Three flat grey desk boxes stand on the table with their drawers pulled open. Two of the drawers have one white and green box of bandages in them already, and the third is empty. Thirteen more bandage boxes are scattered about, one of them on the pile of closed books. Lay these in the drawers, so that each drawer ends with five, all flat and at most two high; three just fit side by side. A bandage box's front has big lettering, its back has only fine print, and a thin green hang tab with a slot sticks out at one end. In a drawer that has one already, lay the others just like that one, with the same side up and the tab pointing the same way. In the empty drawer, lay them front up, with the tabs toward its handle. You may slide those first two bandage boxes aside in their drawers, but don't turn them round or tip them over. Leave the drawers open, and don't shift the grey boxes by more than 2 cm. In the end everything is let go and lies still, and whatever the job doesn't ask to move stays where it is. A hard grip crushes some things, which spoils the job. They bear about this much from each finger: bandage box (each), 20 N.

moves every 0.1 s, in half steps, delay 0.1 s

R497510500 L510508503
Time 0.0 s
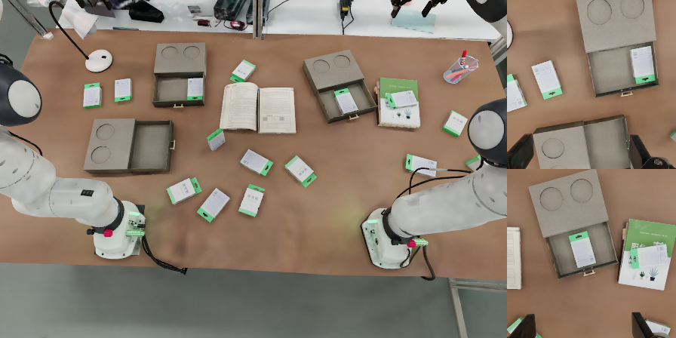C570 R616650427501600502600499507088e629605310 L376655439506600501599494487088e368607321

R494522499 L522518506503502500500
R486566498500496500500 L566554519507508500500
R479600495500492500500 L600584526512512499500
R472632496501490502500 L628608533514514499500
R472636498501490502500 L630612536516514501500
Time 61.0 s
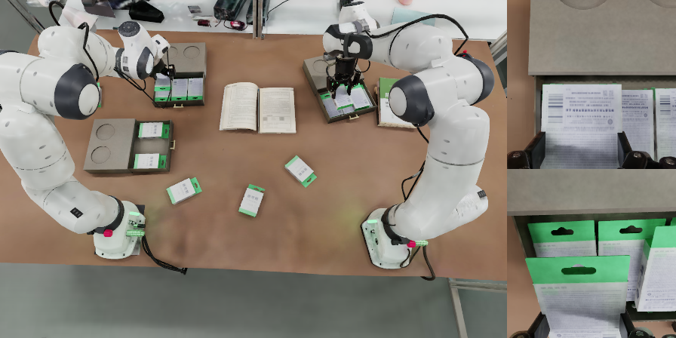C570 R597748426512591460595500530067e611632348 L398748448499597524600500505066e388618337

hold
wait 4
R500506500 L500506500
R498512501 L502512499
R500532503500502500500 L501530502
R498546504 L501544502
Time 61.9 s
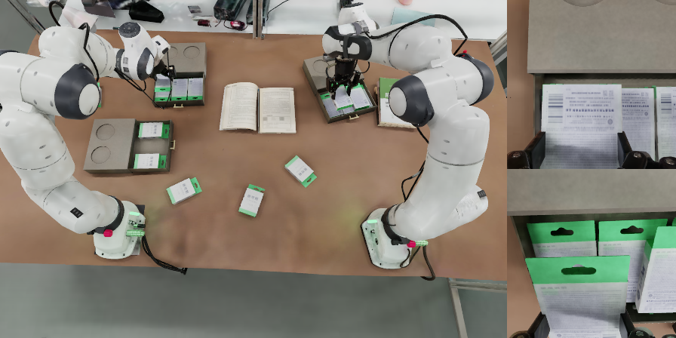C570 R597750426513591460596499530067e611633349 L398750447498597523600500505066e389619338

R497546502 L501546504
R497534502 L501534504
R497522502 L502522503
R498520501 L502520503
R498516501 L501516504
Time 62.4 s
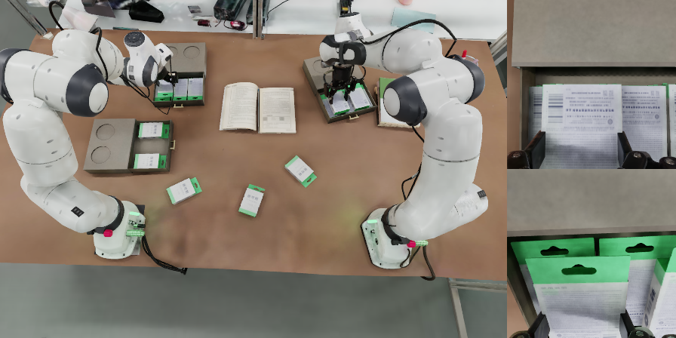C570 R597759426513591460596499529067e610636351 L398758447498597524600500505066e390622342

R497510502 L501512504
R497504502498500501512 L500506503502500499512
R497504502498500501512 L501504502502500499512
R498492501498500501510 L500492503502500499509
R497482500 L500478503
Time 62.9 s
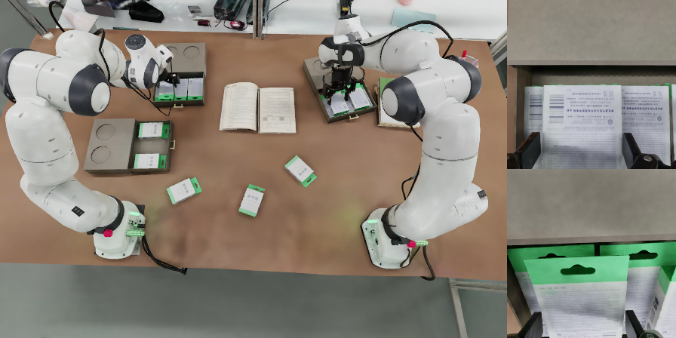C570 R597760426513591460596499529079e610637352 L398760447499597524600500505078e389622341

R506440518 L476446498498500501500
R514408539 L452424488496500501500
R530380575498500501509 L407436478493496500510
R538380596497500500509 L378464473490494500510
R529394580497500500508 L358496472488494501507
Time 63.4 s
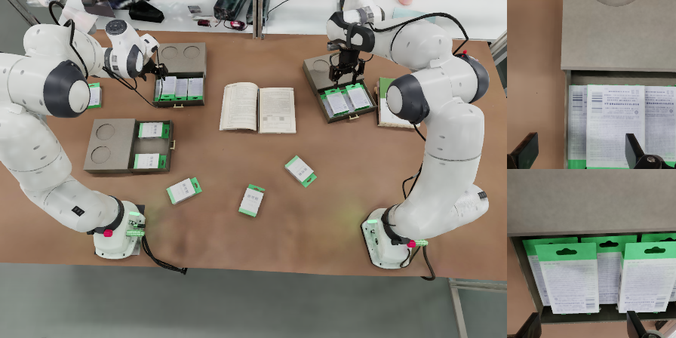C570 R602736439512591460596500529088e613638353 L381746444498598520600500509088e382615335

R516402553 L365500475489496498500
R500432520 L370500474488496497500
R498464504 L367500474489494498500
L366500476489494498500
L369500477490494497500
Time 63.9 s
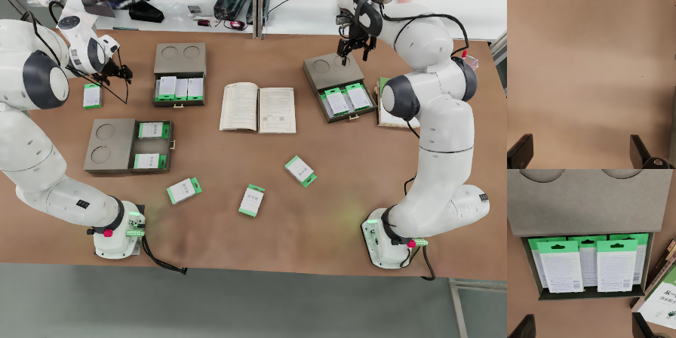C570 R604722446512591459596500529088e615646359 L344745436498600510599501514088e371614336

L365502478490494497500
L365502478489496498500
L388502483490496497500
L407502488492496496500
L453502497
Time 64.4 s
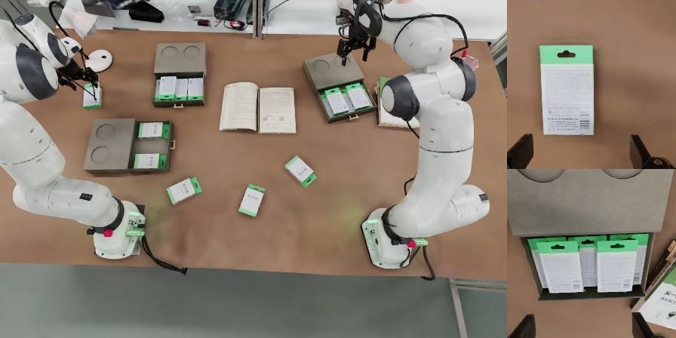C570 R604722446512591459596500529088e615646359 L312746430500600501598500520088e363617340

L481500501
L504500505
L504502502
hold
hold
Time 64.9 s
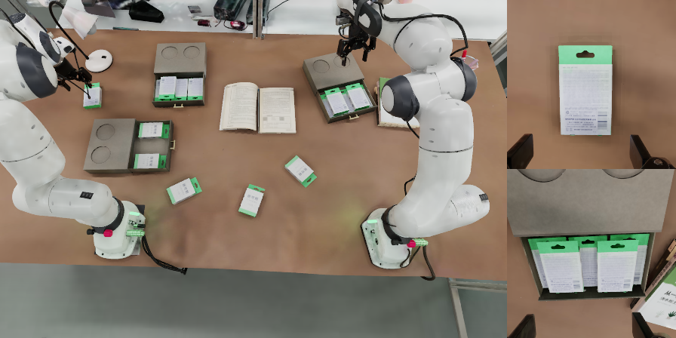C570 R604722446512591459596500529088e615646359 L309746430500600500598500520088e361619342

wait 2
L497512510
L496522515
L492558523
L493584528
L494584519
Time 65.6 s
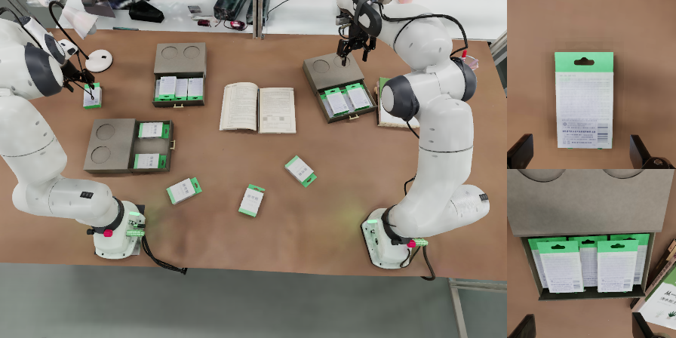C570 R604722446512591459596500529088e615646359 L308756433500600500598500520088e361623347

L498562511
L502530503
L498524501
L498520501
L500512503
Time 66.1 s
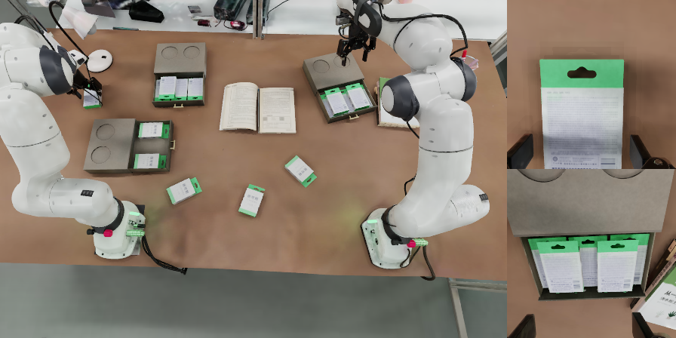C570 R604722446512591459596500529088e615646359 L308767434500600500598500520088e360630353

L500504503500500500479
L500502503500500500479
L501502502500500500482
L501502502500500500491
L500492500
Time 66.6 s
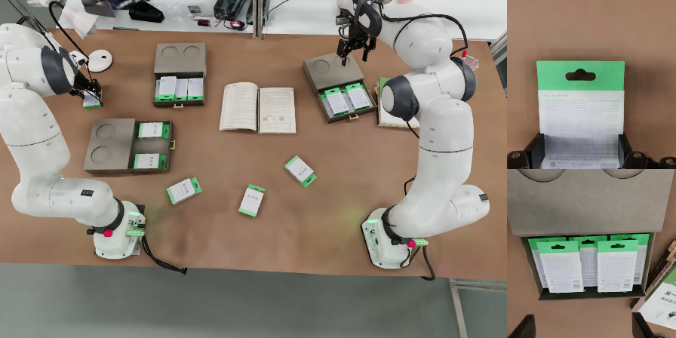C570 R604722446512591459596500529088e615646359 L308767434500600500598500519067e360630353

L500482500
L503440498500504500500
L508408494498506501500
L539400482498530501500
L562418470498552501500
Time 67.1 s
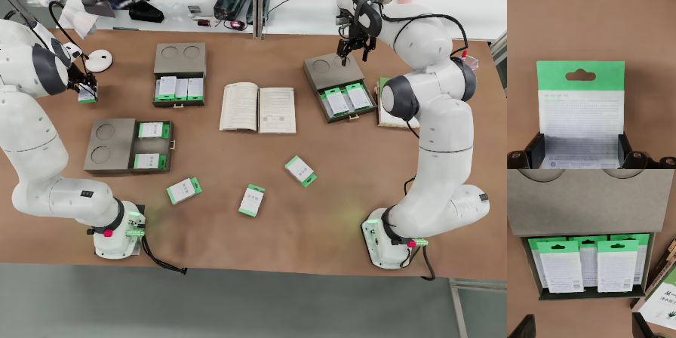C570 R604722446512591459596500529088e615646359 L311751434500600500600500509067e361623346

L590460464500574500500
L600482464500588500500
L609502473500590500500
L609502480500590500500
L609498487500590500500
